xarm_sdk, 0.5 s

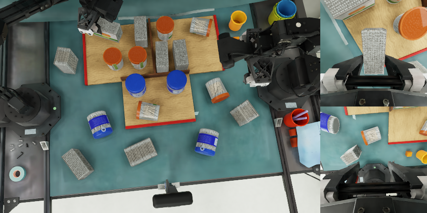R 6 -258 229, 1 7 -100, 100 -2 0, 66. L 267 182 109, -6 -12 -99, -90 43 0, 45. Camera -236 12 930, 21 -1 -98, -10 -99 -1
right.set_servo_cartesian([5.8, -258.3, 229.2, 179.7, -3.8, 88.6])
right.set_gripper_position(845)
left.set_servo_cartesian([266.7, 181.6, 109.0, -180.0, -7.8, -115.4])
left.set_gripper_position(577)

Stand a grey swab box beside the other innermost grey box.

right.set_servo_cartesian([5.8, -258.1, 229.4, 179.7, -3.9, 88.7])
right.set_gripper_position(850)
left.set_servo_cartesian([275.1, 134.5, 160.8, -179.3, -7.1, -154.1])
left.set_gripper_position(300)
